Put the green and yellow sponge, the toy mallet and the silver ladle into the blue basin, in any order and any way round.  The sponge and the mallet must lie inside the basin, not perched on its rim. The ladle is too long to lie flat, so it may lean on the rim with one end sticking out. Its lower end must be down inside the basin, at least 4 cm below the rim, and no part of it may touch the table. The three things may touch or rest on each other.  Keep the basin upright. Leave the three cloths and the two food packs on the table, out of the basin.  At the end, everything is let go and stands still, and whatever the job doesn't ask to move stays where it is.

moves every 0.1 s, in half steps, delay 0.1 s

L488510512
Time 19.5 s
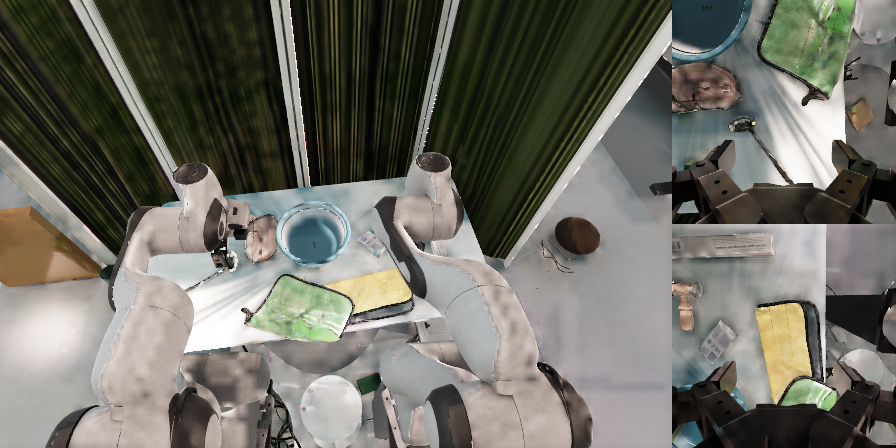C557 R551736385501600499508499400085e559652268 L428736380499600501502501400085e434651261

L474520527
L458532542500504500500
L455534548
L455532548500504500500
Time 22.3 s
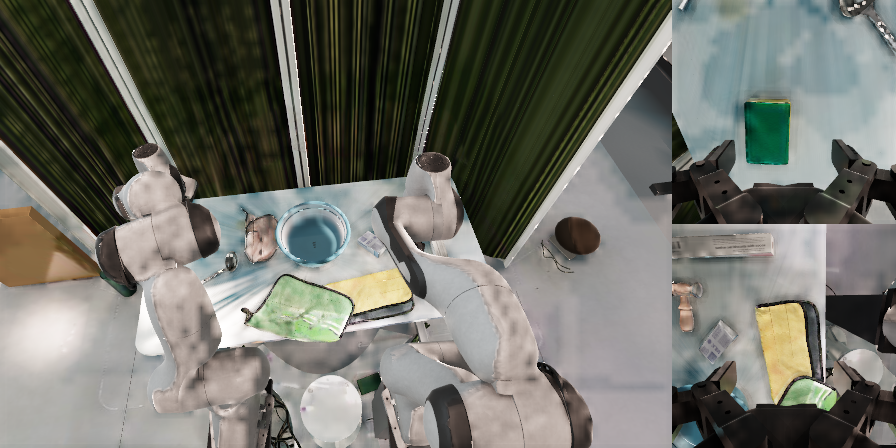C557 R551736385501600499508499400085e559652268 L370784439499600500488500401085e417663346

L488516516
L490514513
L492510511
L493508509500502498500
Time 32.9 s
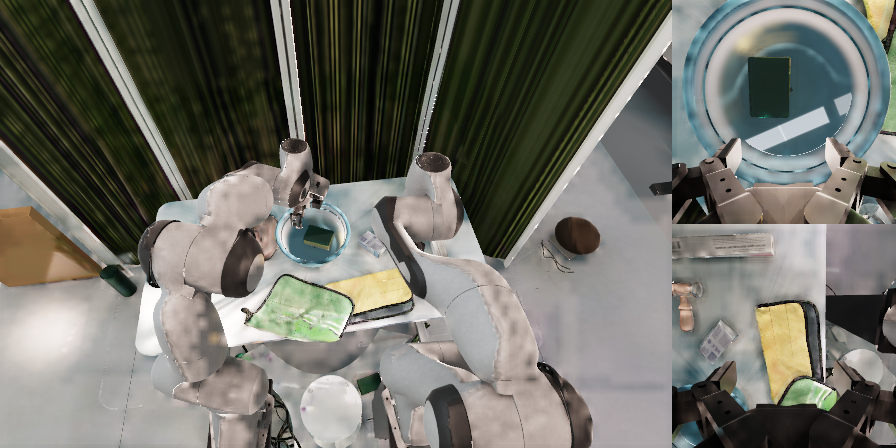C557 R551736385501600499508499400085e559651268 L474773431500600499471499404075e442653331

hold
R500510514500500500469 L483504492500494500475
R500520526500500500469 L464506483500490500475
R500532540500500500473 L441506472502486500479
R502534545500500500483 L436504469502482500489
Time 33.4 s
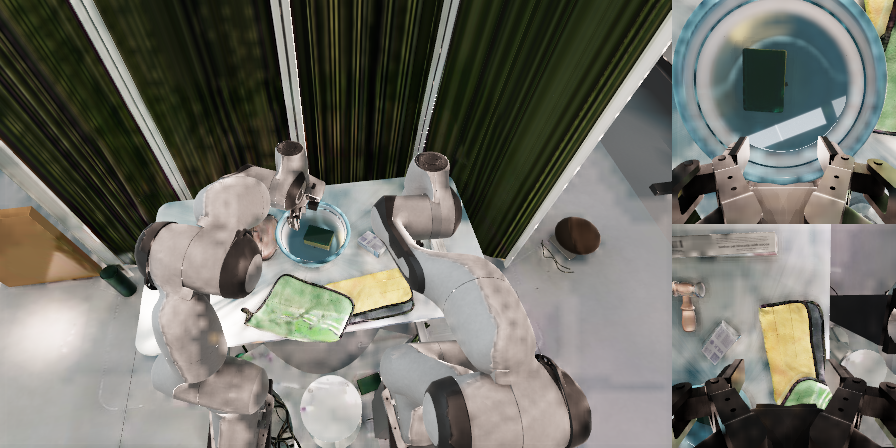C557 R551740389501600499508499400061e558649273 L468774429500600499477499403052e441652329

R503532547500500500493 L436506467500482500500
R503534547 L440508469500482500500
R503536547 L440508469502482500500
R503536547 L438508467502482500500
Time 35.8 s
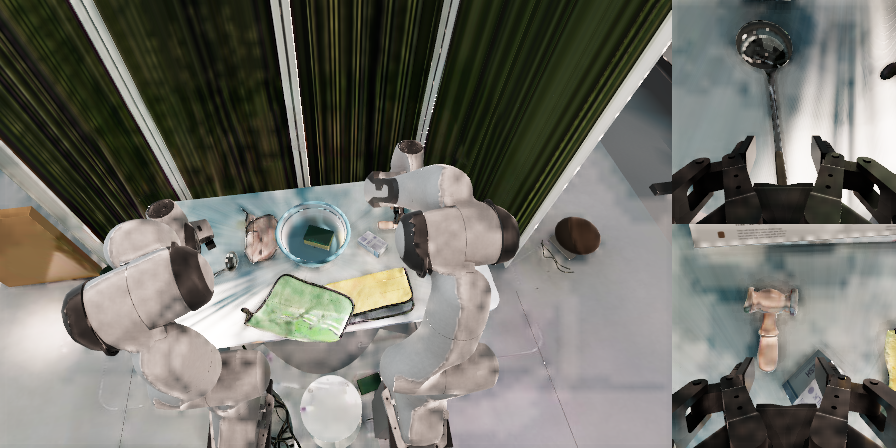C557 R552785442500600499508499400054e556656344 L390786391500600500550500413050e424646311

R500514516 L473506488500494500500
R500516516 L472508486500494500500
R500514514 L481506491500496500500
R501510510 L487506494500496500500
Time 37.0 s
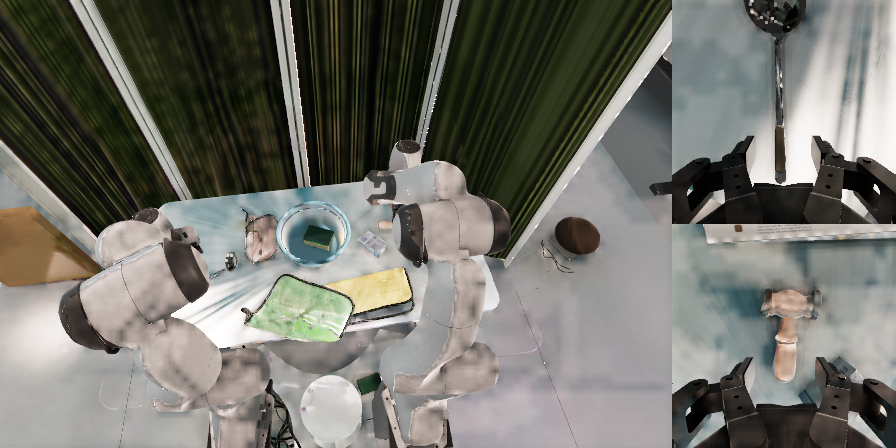C557 R552790448500600500508500400054e556661351 L382789387500600499556499417050e422647313

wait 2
R500522498500508500500
R499544496500514500500
R498568498500510500500
R498572500
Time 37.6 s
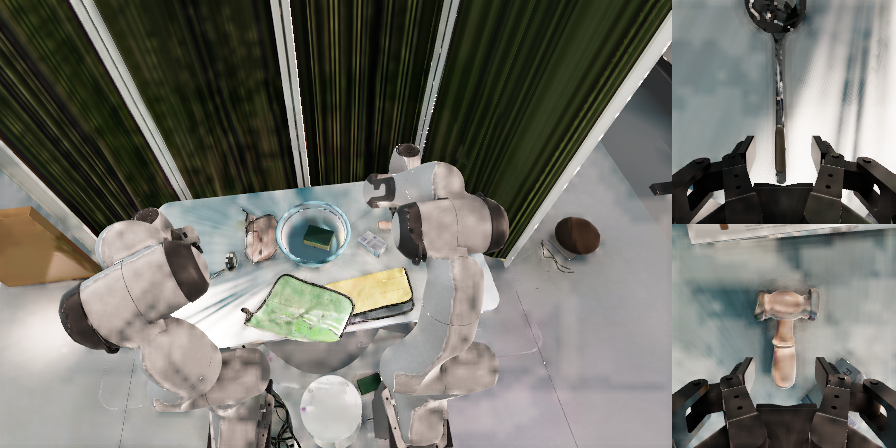C557 R552798447500600499502499400054e555663354 L382789387500600500556499417050e422647313

R499558504
R501544504
R499528504
R499520504
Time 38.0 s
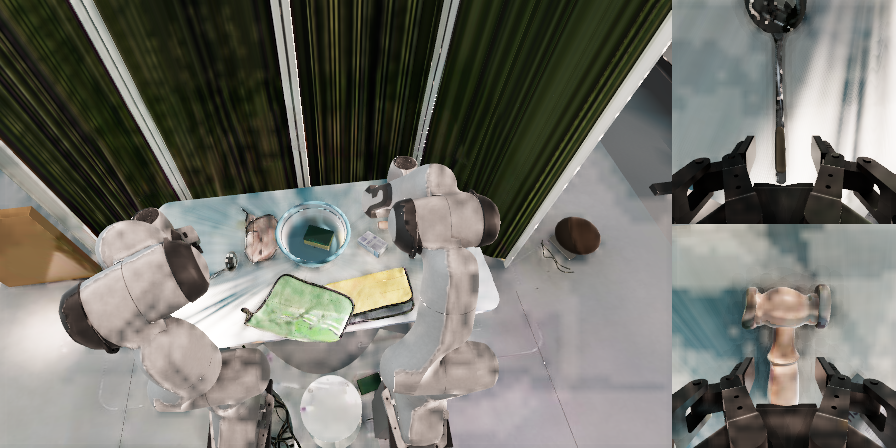C557 R552808447500600499502499400054e555668360 L382789387500600500556499417050e422647313

R499516504
R500516502
R500512502500502500460
R500506502500502500460
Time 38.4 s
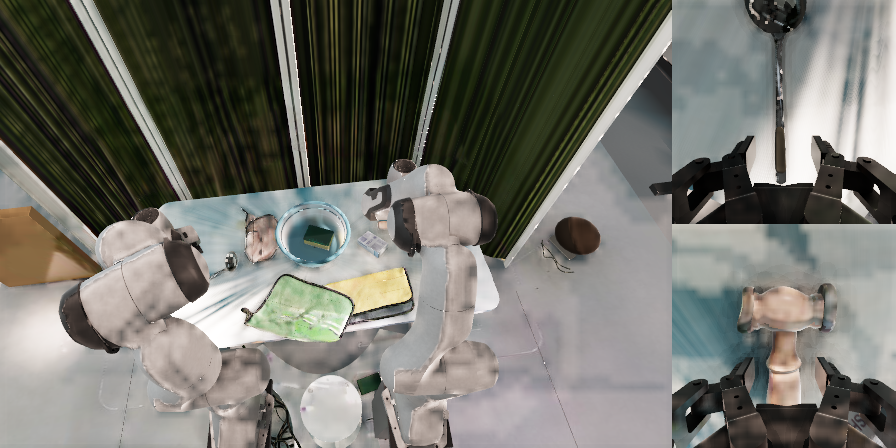C557 R552811447500600499501499400050e555670361 L382789387500600500556499417050e422647313

R499500504502500500460
R498500502500500500460
R498500500500500500469
R498502500500500500472
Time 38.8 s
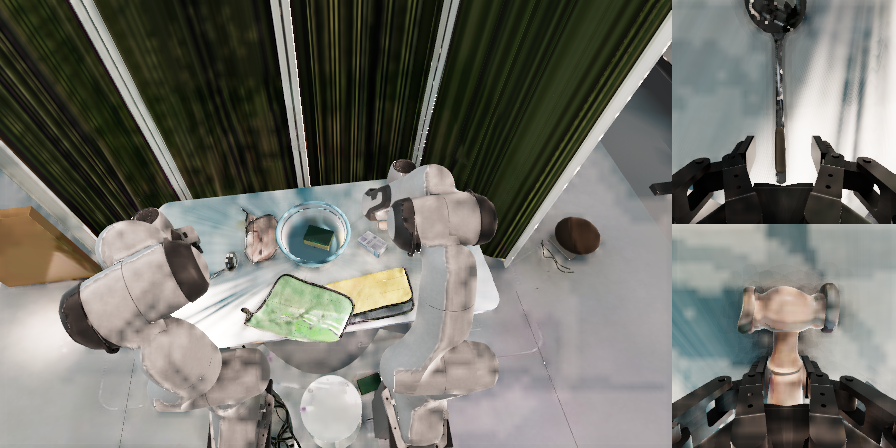C557 R552811447500600499501499400028e555669361 L382789387500600500556499417050e422647313

R500502500500500500472
R500502500500500500472
R500486500
R500472500
R490426497
R481390491
R462380484
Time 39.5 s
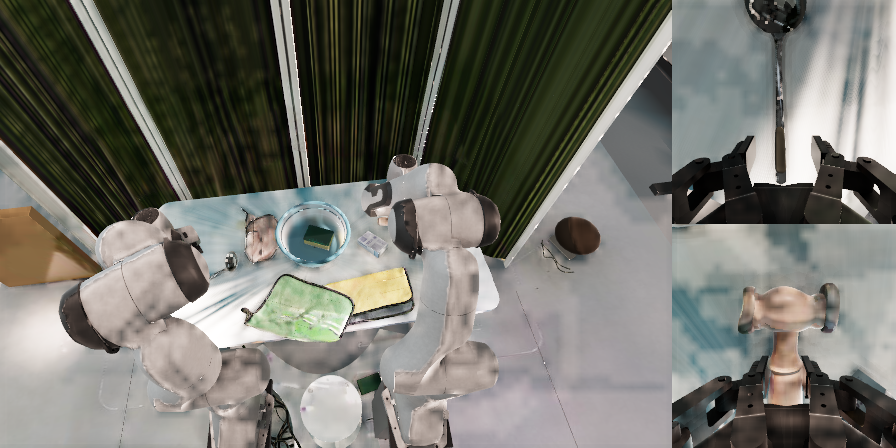C557 R550798447500600500501500400028e554664355 L382789387500600500556499417050e422647313

R448394481
R452432483
R465450489
R479462491
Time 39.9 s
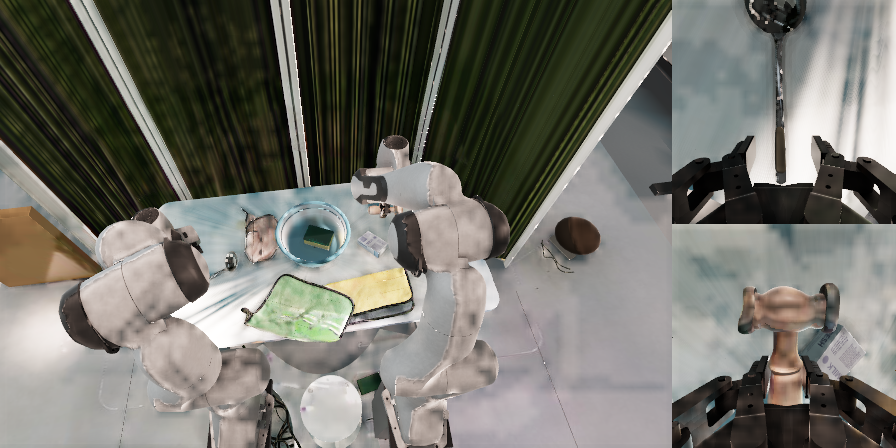C557 R540781444499600499501499400028e552656344 L382789387500600500556499417050e422647313

R481464493
R487478494
R498492498
R506502499
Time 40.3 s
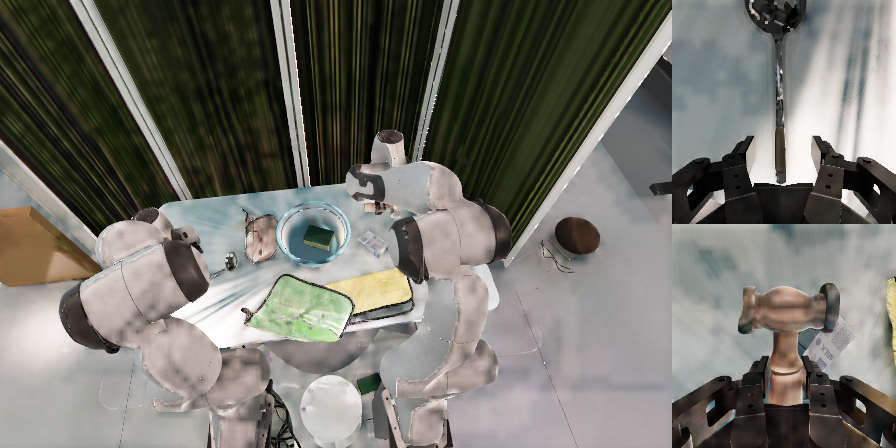C557 R537776443499600499501499400028e552654341 L382789387500600500556499417050e422647313

hold
hold
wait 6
R481498493500504500490
R460498486
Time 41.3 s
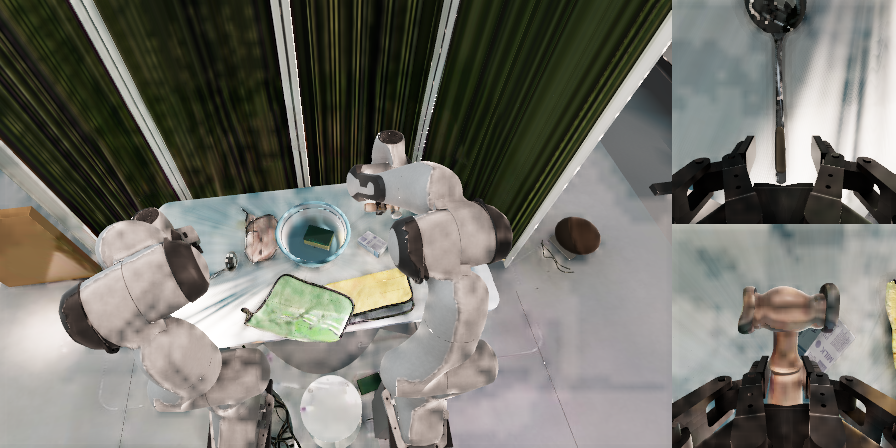C557 R537776443500600499500499400028e551654341 L382789387500600500556499417050e422647313

R436496479500508500490
R432498478500510498490
R436498479500510498490
R436500479500510500490
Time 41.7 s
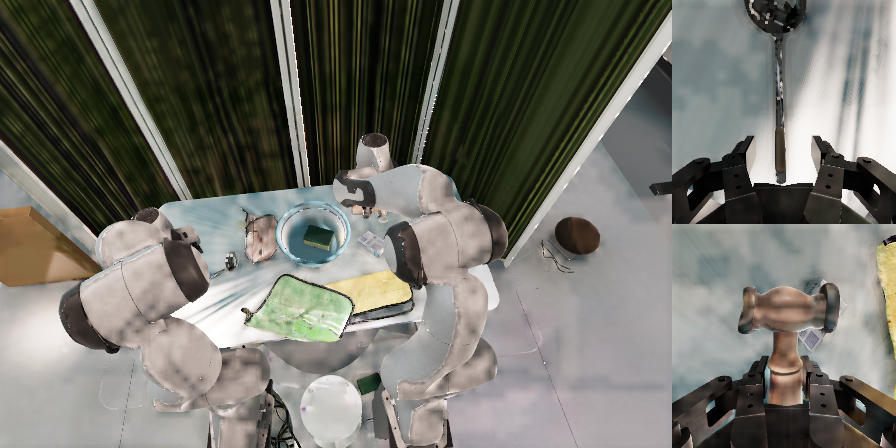C557 R523776438500600499494499400028e549654339 L382789387500600499556499417050e422647313

R434500479500510500490
R434500479500510500490
R432502478500508500490
R434504479500508500490
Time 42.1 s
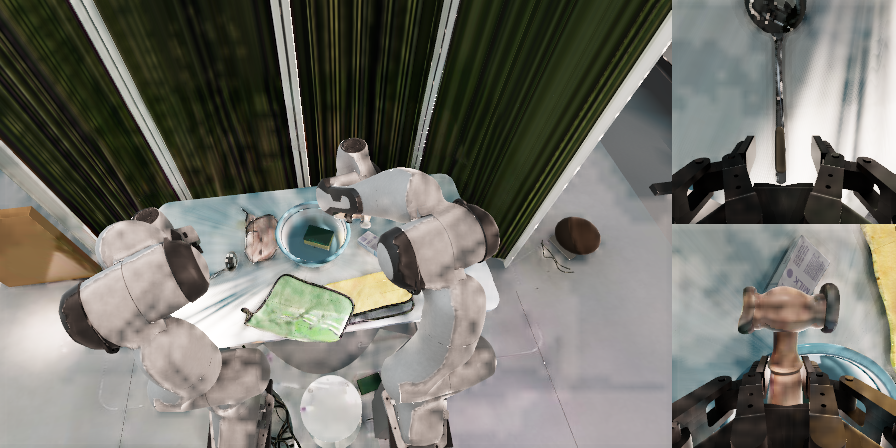C557 R509776433500600499487499401028e545653338 L382789387500600499556499417050e422647313

R436504479500510500490
R434508481502510500490
R434510481502508500490
R434510481500508500490
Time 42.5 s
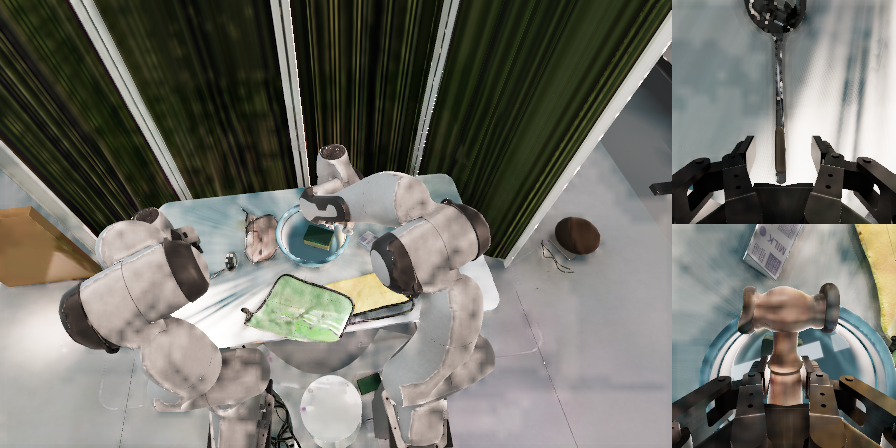C557 R495777429500600500481500402028e542654338 L382789387500600499556499417050e422647313

R434512481498510500490
R434514483500510498490
R436518481500510498490
R445536486500508500490
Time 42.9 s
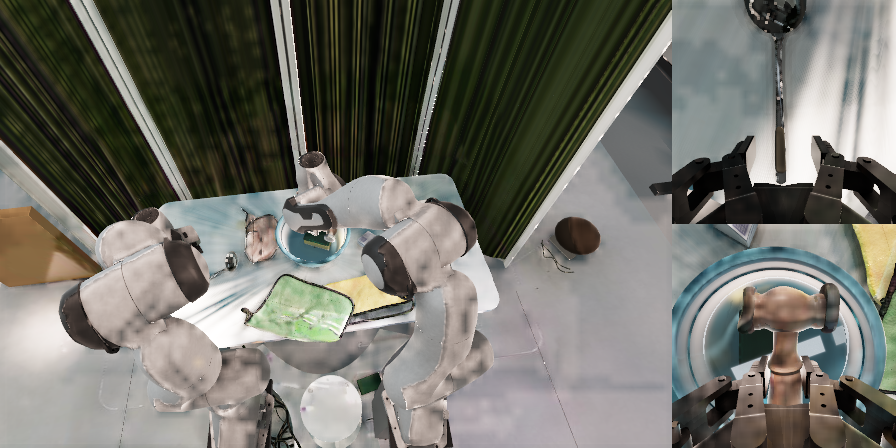C557 R481779424500600500474500404028e537656340 L382789387500600499556499417050e422647313

R459554492500506500490
R468562496
R478564497
R490564501
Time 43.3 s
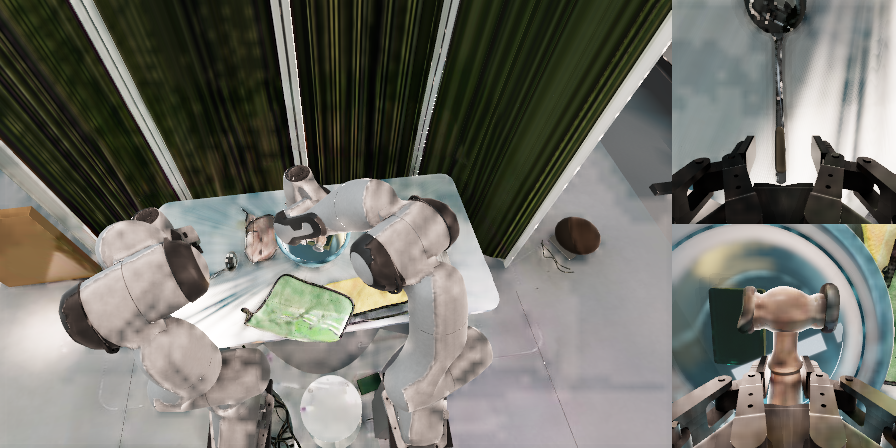C557 R474791421500600499472499404028e532661345 L382789387500600499556499417050e422647313

R501560504
R499552504
R495536503
R497532504
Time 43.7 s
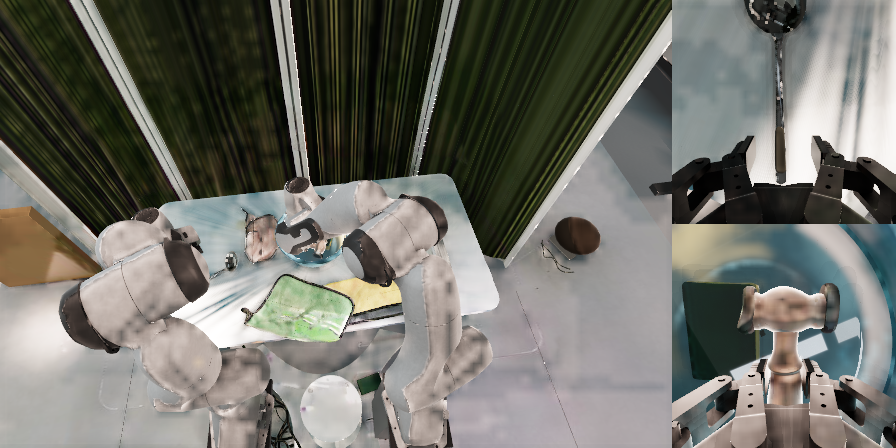C557 R474802421500600499471499404028e529665349 L382789387500600499556499417050e422647313

R499528504
R500522502
R498508502500502500515
R497504504500502500515
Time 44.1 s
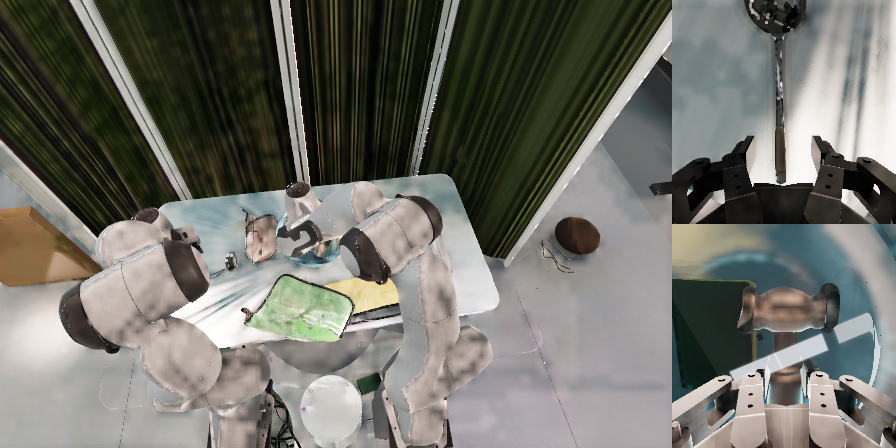C557 R474806421500600499471499404028e528667351 L382789387500600499556499417050e422647313

R497504504500500500515
R498504502500500500507
R500490500
R500472502
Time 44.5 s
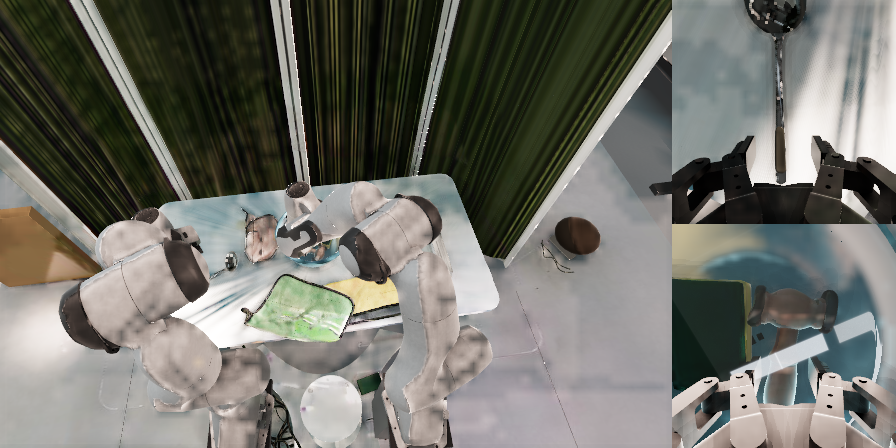C557 R474805422500600500471500404042e529666350 L382789387500600499556499417050e422647313

R500426500
R501394496
R517380492
R534390489
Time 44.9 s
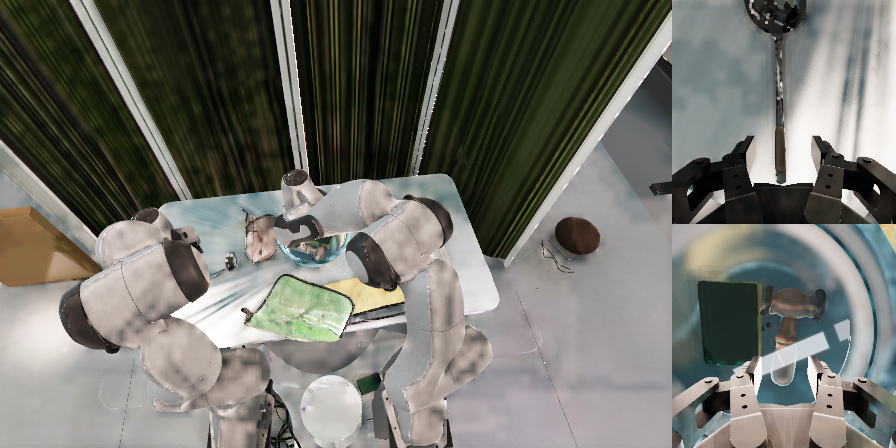C557 R475785422500600500471500404042e533660343 L382789387500600499556499417050e422647313

R544426490
R538450491
R519478493
R511488495
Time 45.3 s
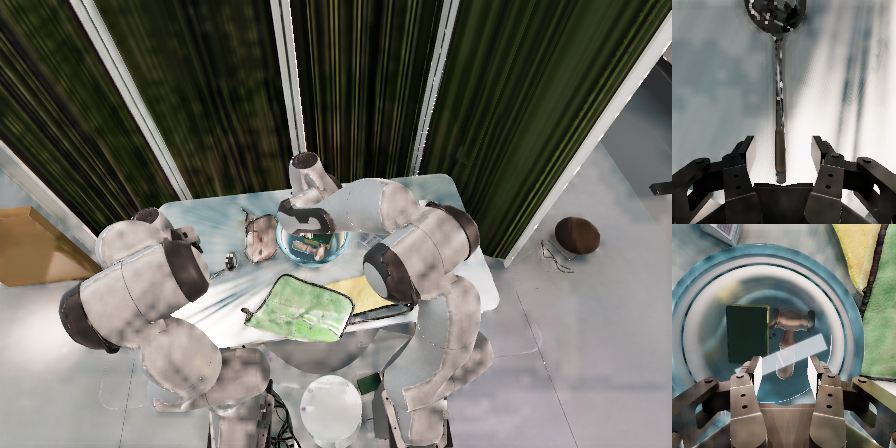C557 R483773421500600500471500404042e539653334 L382789387500600499556499417050e422647313

R503496496
hold
hold
hold
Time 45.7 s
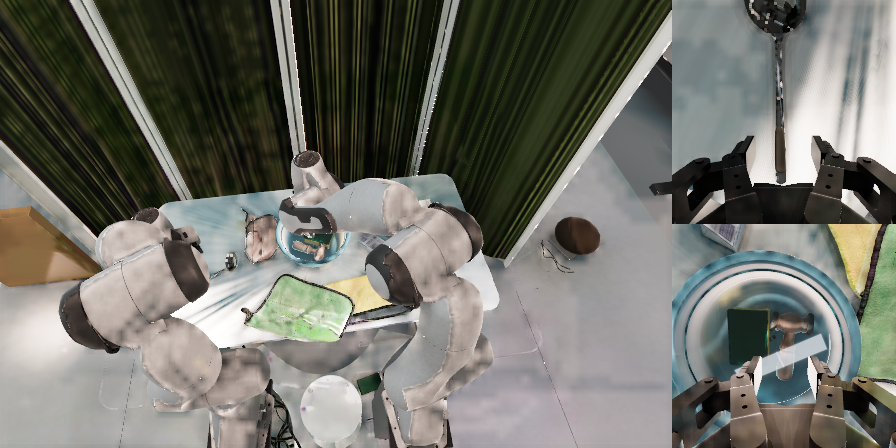C557 R483773421500600500471500404042e540652333 L382789387500600499556499417050e422647313

hold
hold
R516496500500500500540 L495520503500498500500
R530490500500500500540 L493540505
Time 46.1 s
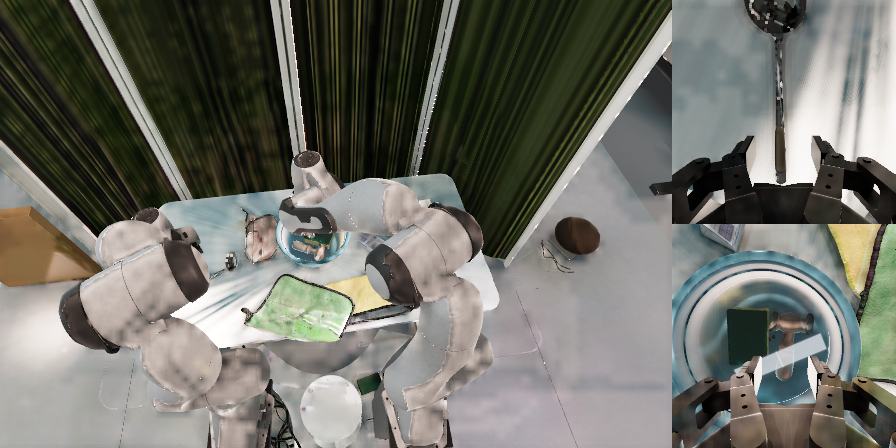C557 R483773421500600499471500404046e540652333 L382790387501600499557499418050e422648316

R546484501500500500539 L491564507
R548482501500500500530 L495572507
R550484501500500500521 L497560506
R552484501500500500511 L497546504
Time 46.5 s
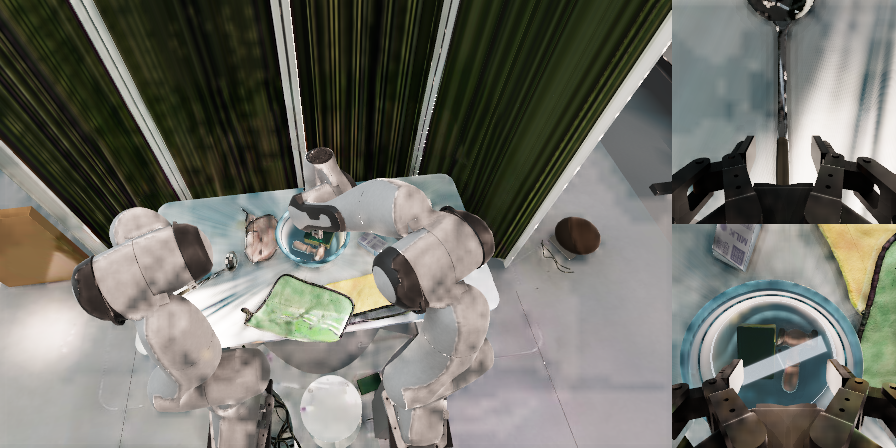C557 R494769421500600500471500404083e544650329 L381804388500600499557499418050e420652327

R553484499 L498532502
R553482499 L498530502
R551484499 L498526502
R552484501 L498518502
